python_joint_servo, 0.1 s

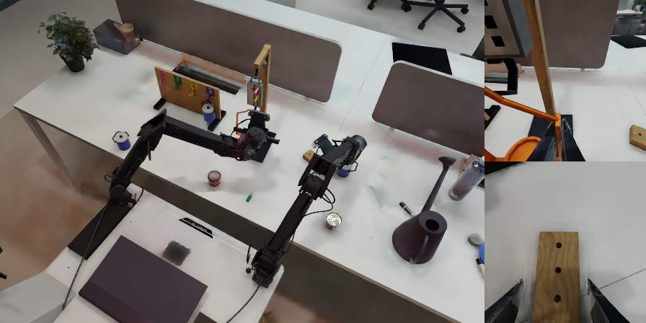R joints -9 142 119 -59 -41 -77, 522 -278 25, 20 62 -76, 94 -33 -2, 65. L joints -55 124 93 8 -62 -17, 444 -57 197, 96 15 -22, 15 -99 -3, 4. Camera -399 -448 1189, 53 30 -80, 49 -87 0
right.servo_j([-0.151, 2.474, 2.085, -1.023, -0.710, -1.346])
right.gripper.move(0.065)
left.servo_j([-0.952, 2.158, 1.628, 0.147, -1.088, -0.305])
left.gripper.move(0.004)

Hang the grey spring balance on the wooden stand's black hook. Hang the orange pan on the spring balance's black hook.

right.servo_j([-0.140, 2.492, 2.075, -0.976, -0.702, -1.308])
right.gripper.move(0.064)
left.servo_j([-0.933, 2.189, 1.651, 0.191, -1.044, -0.271])
left.gripper.move(0.000)
